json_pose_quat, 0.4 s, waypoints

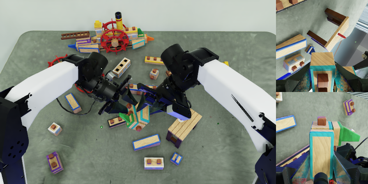R 299 -24 177, -17 63 -76, 0 77 64, 31. L 326 6 142, -25 -80 -55, 29 -60 74, 31. Camera -7 -8 715, 57 0 -82, 1 -100 0
{"right": {"position": [0.299, -0.024, 0.177], "rotation": [0.080, 0.030, -0.938, -0.336], "gripper": 0.031}, "left": {"position": [0.326, 0.006, 0.142], "rotation": [0.440, 0.877, 0.074, -0.181], "gripper": 0.031}}

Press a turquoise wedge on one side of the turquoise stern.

{"right": {"position": [0.293, -0.019, 0.168], "rotation": [0.092, 0.029, -0.938, -0.332], "gripper": 0.000}, "left": {"position": [0.327, 0.000, 0.152], "rotation": [0.460, 0.867, 0.065, -0.180], "gripper": 0.000}}
